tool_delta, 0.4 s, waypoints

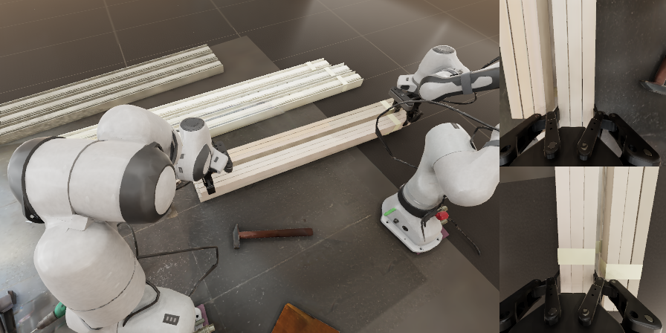R 691 912 881, 1 100 0, -38 0 92, 64. L -160 915 531, 1 100 0, 38 0 -93, 64. Camera 979, 0 83 56, 100 0 0

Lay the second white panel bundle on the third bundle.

R499500500500500500515 L500499500500500500515
